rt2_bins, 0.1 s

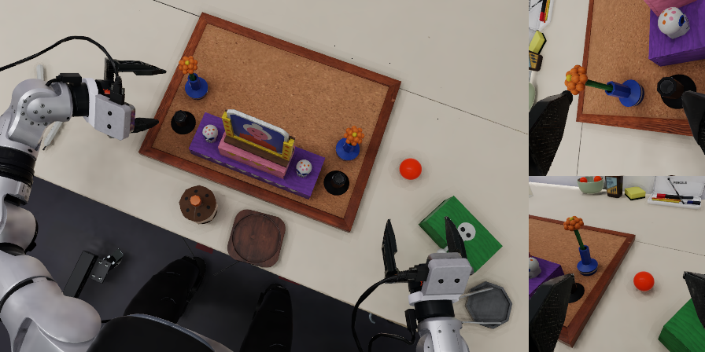R 309 -222 149, 89 40 -21, 41 -91 -1, 81. L 355 225 123, 53 -65 -54, -75 -8 -65, 80. Camera 147 -46 849, 21 8 -97, 37 -93 0

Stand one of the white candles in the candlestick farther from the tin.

0 128 128 128 128 128 128 0 125 129 129 139 125 119 0
